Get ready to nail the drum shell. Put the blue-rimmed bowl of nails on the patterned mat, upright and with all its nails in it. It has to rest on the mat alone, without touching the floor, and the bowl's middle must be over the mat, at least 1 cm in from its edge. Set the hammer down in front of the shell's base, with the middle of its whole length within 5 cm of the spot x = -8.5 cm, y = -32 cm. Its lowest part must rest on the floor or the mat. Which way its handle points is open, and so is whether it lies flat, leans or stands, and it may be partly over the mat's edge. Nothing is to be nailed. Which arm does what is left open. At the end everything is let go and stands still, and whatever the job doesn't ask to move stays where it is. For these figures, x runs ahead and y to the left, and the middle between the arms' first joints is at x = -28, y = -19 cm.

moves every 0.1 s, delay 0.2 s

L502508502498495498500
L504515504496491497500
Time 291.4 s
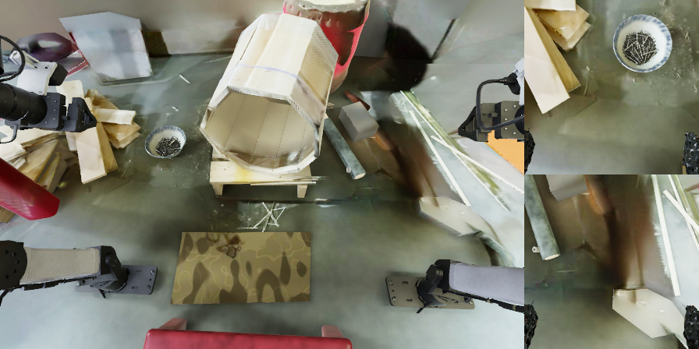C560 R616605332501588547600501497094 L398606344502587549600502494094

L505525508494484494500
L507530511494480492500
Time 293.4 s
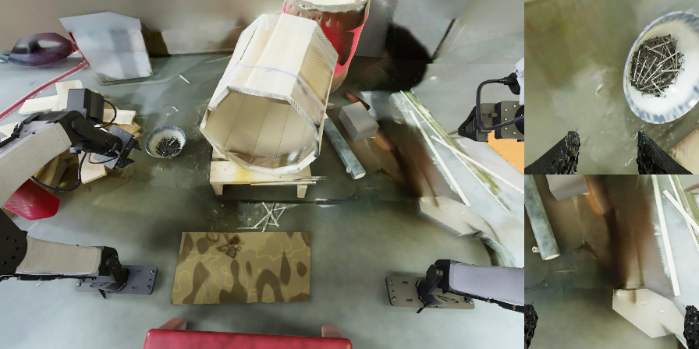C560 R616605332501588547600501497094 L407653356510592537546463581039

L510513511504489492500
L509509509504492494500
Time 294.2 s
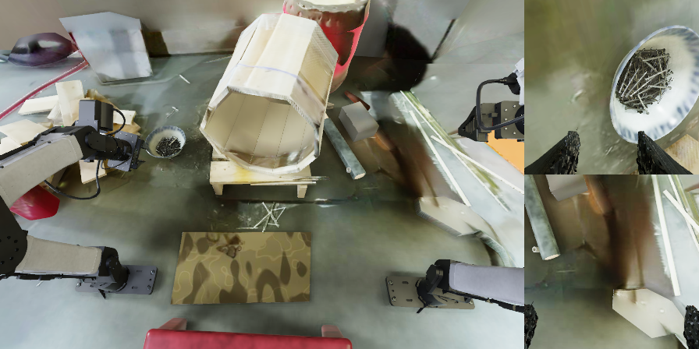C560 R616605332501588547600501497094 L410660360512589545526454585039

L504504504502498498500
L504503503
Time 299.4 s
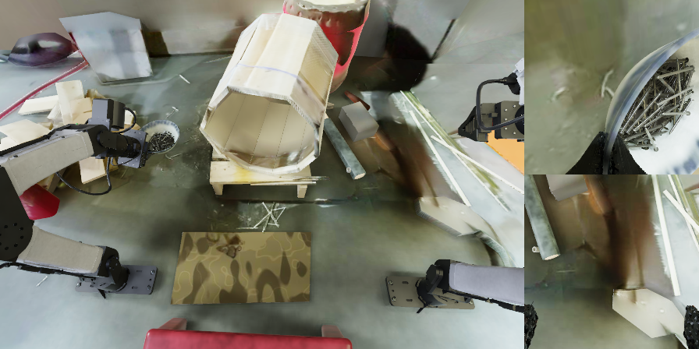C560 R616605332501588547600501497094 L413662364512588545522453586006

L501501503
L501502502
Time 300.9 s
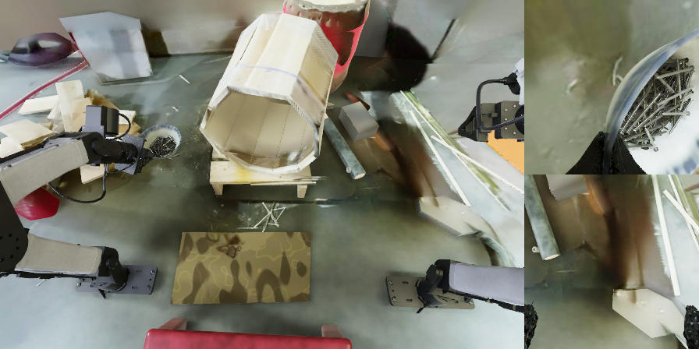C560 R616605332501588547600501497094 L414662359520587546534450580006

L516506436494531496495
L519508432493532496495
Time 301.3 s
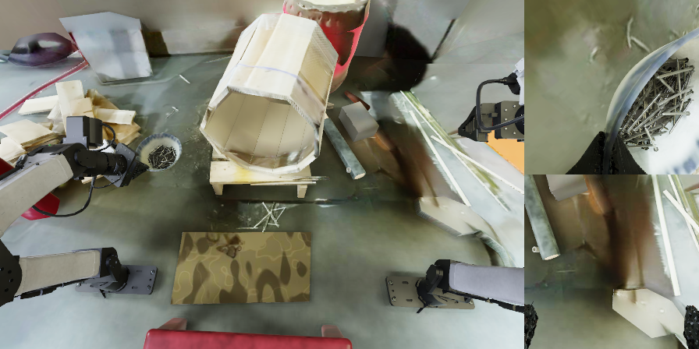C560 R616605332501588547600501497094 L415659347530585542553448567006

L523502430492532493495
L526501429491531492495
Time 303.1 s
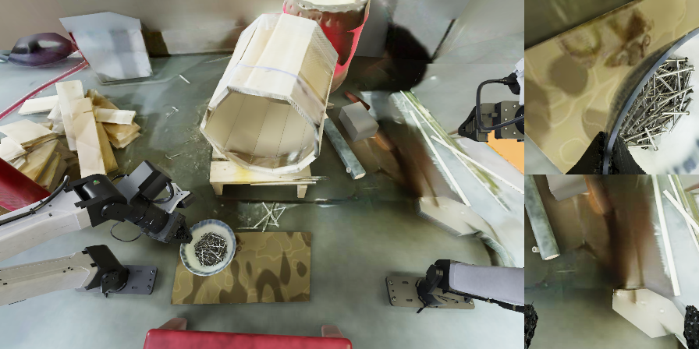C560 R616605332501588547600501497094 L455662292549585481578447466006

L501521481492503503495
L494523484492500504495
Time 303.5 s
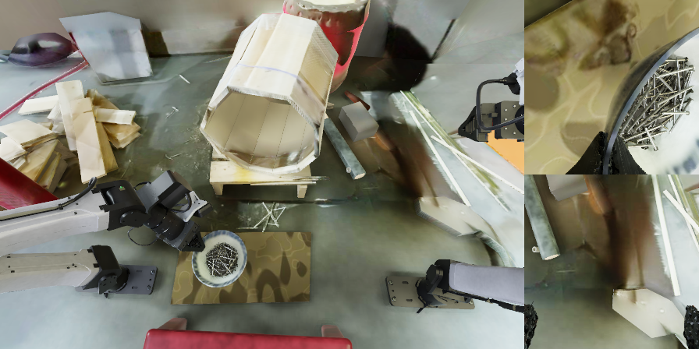C560 R616605332501588547600501497094 L461666289548584477574446459006

L490520483491500505495
L491515484492500504495
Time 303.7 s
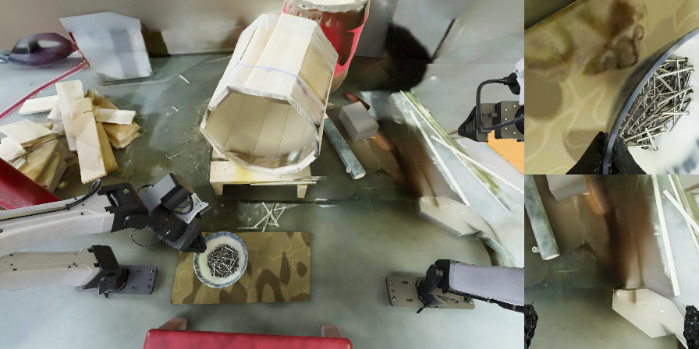C560 R616605332501588547600501497094 L461669289548585477574447460006

L490512483492500504495
L489511482491500505495
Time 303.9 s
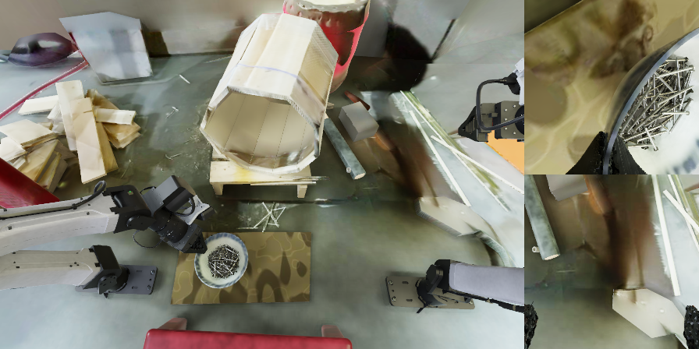C560 R616605332501588547600501497094 L462671289548585477574447460006

L488511481491500506495
L487510481490500506533
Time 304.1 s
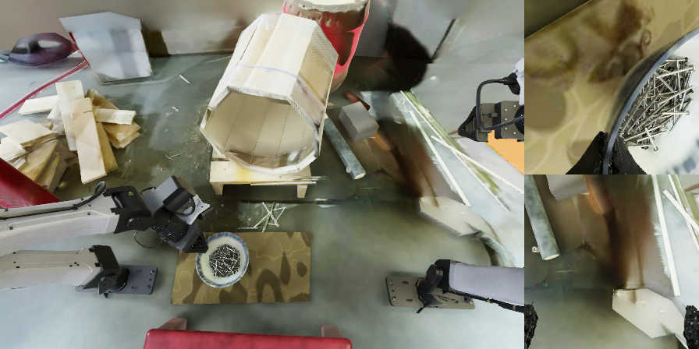C560 R616605332501588547600501497094 L462672289549584477574446459006

L487510481490500506533
L485511480490500507523
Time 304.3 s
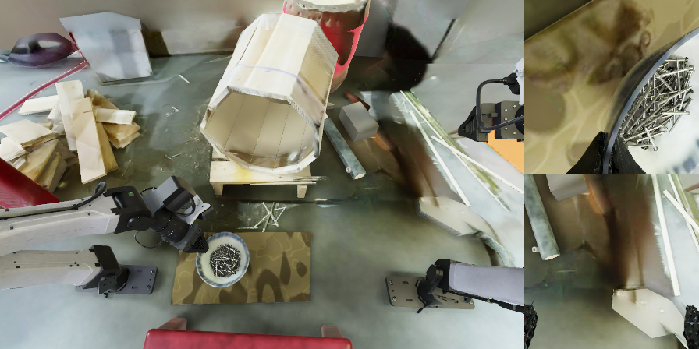C560 R616605332501588547600501497094 L463671289549584478573446459010

L482513482491500509500
L482513484492500509500
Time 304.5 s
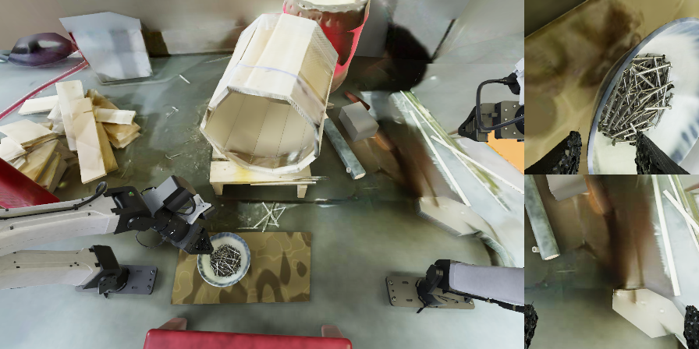C560 R616605332501588547600501497094 L464671289551583476572444459037

L484511488494500508500
L487507494497499507500
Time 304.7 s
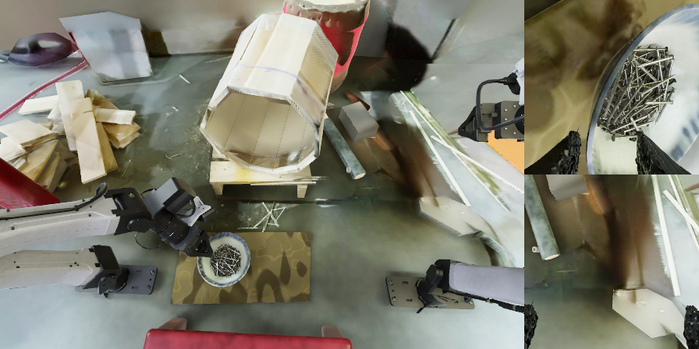C560 R616605332501588547600501497094 L463672287550582474572443460037

L491503500500499506500
L494500505502499504500
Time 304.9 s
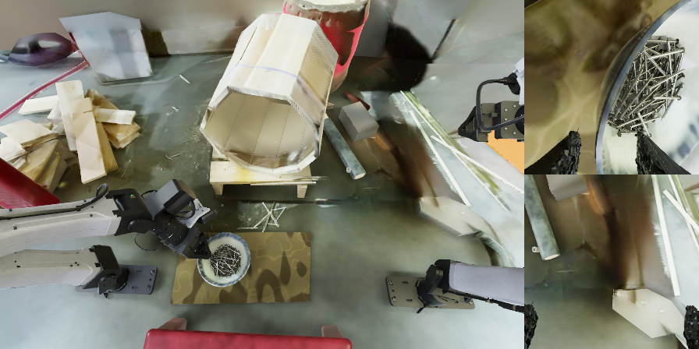C560 R616605332501588547600501497094 L461673286549583472574444462037

L496499509504499503500
L498497513506499502500
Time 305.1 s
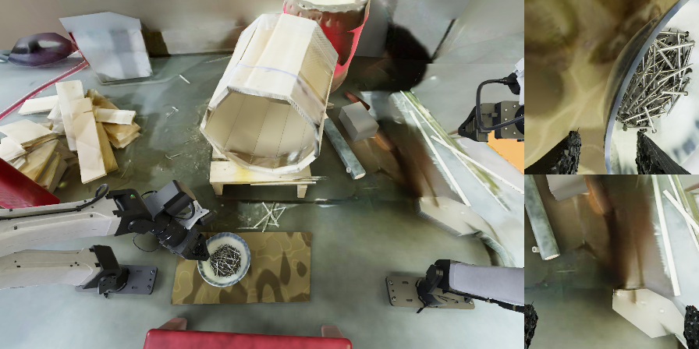C560 R616605332501588547600501497094 L460673285547583471575445463037

L499497513506499502500
L500497513506499501500
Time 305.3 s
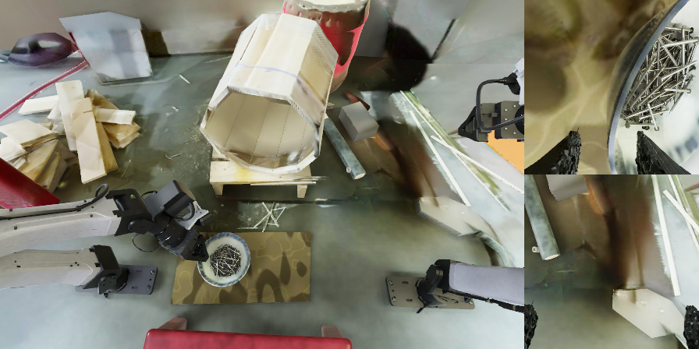C560 R616605332501588547600501497094 L460674285546584471575446463037

L501496512506500501500
L501496512506500501500
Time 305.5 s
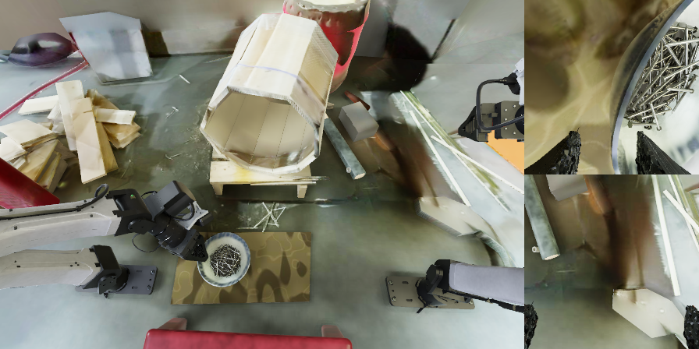C560 R616605332501588547600501497094 L460674285546584471576446463037

L501496512506500501500
L501496513506499501500
L502496510505500500500
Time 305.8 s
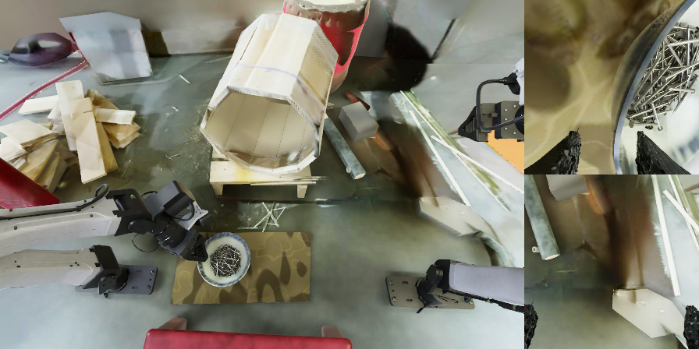C560 R616605332501588547600501497094 L459674285545585471576447463037

L501497508504500500500
L500498505
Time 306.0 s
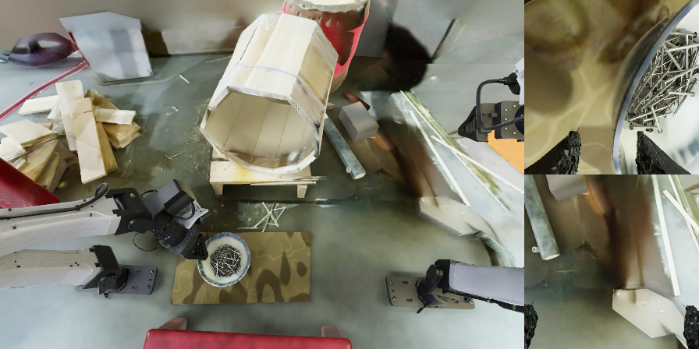C560 R616605332501588547600501497094 L460673286545585473576448462037

L500499503
hold
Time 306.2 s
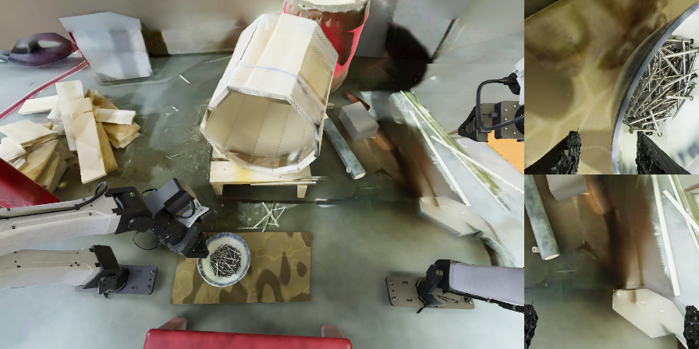C560 R616605332501588547600501497094 L460673287545586475576449461037

hold
hold
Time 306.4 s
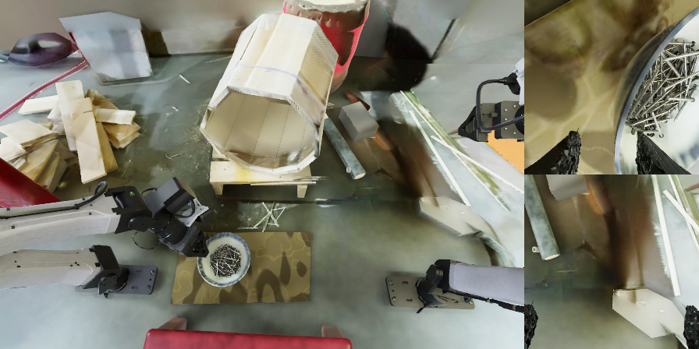C560 R616605332501588547600501497094 L460673288544586476577449460037

R496505504500499500500 L497492502
R492511509501498500500 L493485504
R486520516501497499500 L488473506
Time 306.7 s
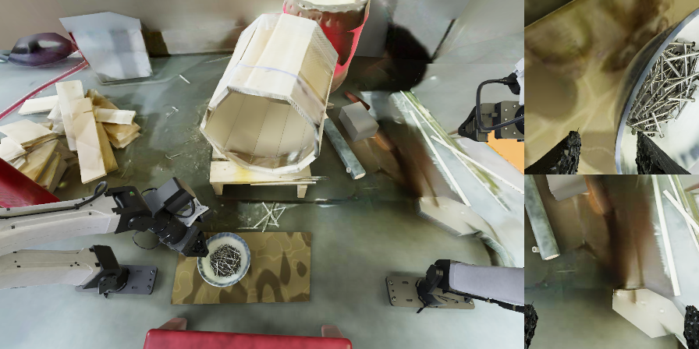C560 R616606332501588547600501497094 L460673288544586476577450460037

R481523523503496499500 L484465504
R480522528505497498500 L482461501
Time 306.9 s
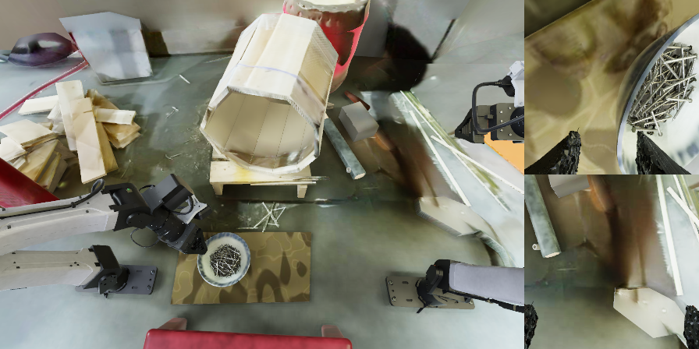C560 R614608333499589545600501499094 L459670290545587477577450461037

R482521531507498498500 L481461497496503500500
R483521533508498498493 L482461492495504501500
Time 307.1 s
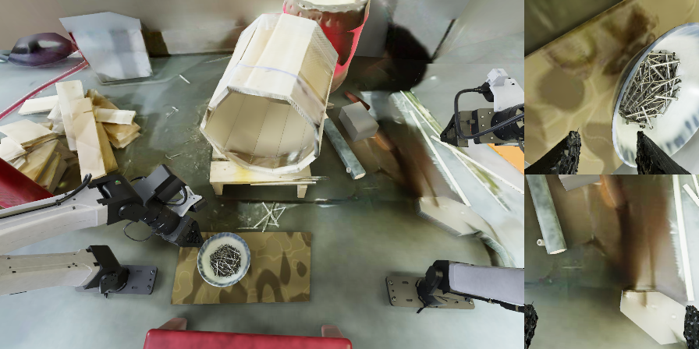C560 R610614335497590543600502503094 L457664293546587480577450461037

R483521534508498499493 L484460490494504501500
R482522536507498499492 L489465487494504500500
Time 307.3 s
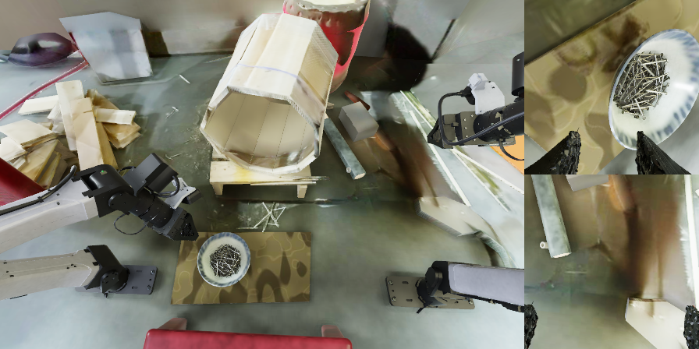C560 R607618338496590544600501507092 L455658295546587482577451460037

R481523537507498499500 L492471486494503500500
R480525536506498499493 L494484485494502500500
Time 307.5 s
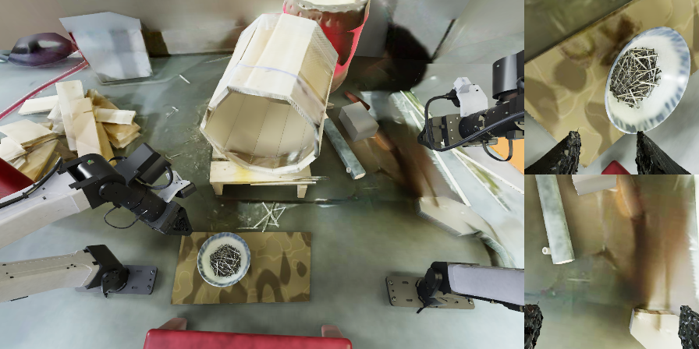C560 R604623342495589545600501509086 L453651296545587481577451460037

R481525535507498499495 L496492487494502499500
R480524536507498499493 L499496489495501499500
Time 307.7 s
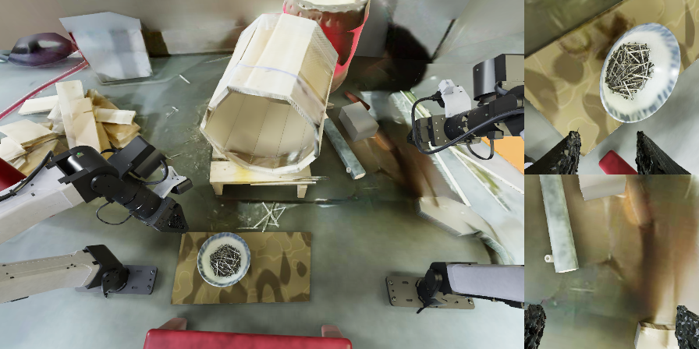C560 R600627346494589546599501512082 L452647296544587480577451459037

R480524536507498499500 L501497491496501498500
R479524536507498499493 L502497492497501497500
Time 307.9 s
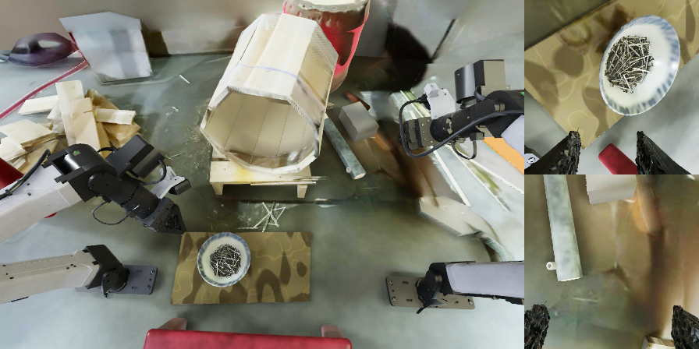C560 R597632350493588546599500515078 L451646295543588479578452459037

R479525535507497499495 L503496493497501497500
R478525535506497499493 L502497494497501498500
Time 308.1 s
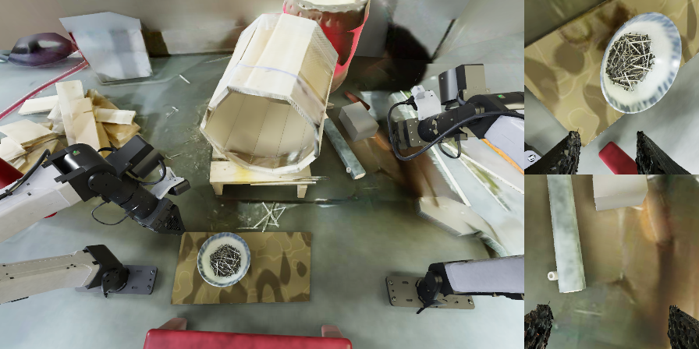C560 R593637354492588547598500518073 L451646294543588478578452460037

R478525535506497500500 L502498495
R477525535506497500493 L501499497
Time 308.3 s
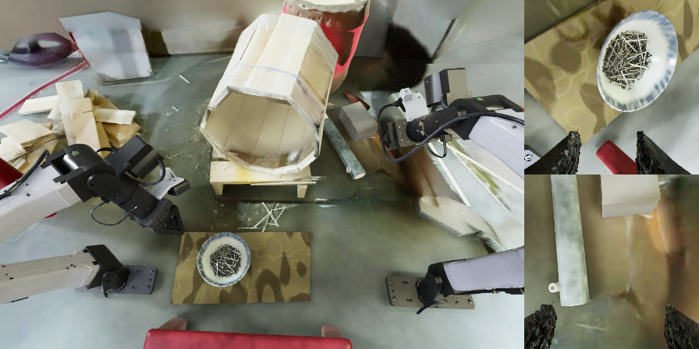C560 R590642358491588548598499521069 L451646294544587477577450460037

R477525533507497500500
R476525533507498500494
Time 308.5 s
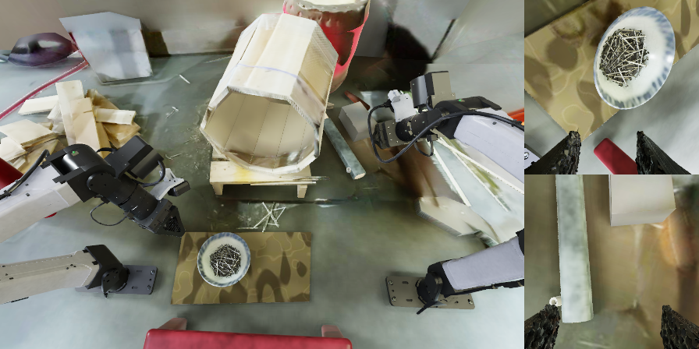C560 R586646362490587548597499524065 L451646293545586476577449461037

R475525533506498500500
R475524534506498500500
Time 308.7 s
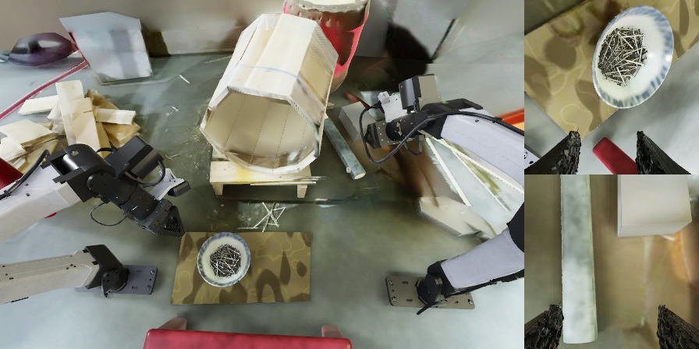C560 R583651366488587549596498526060 L451646293545586476576449461037

R476521533506498500500
R481509530507499500500
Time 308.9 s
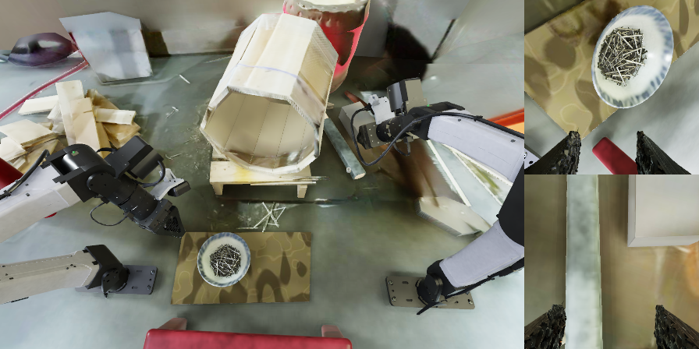C560 R579656369487587548596498529058 L451646293545586476576449461037

R483500530509500501500
R484496529509500501500
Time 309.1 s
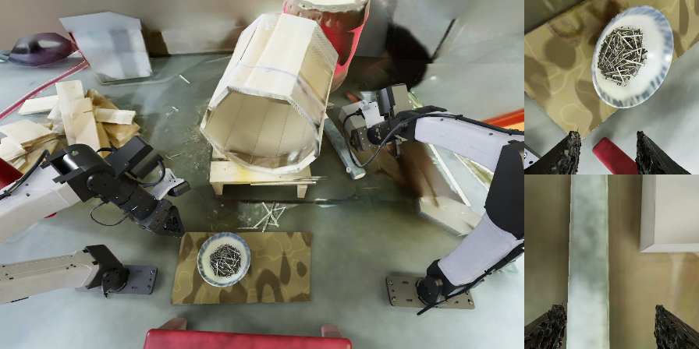C560 R576662372487587547595498531058 L451646293545586476576449461037

R484498527508500501500
R485501524506500501500
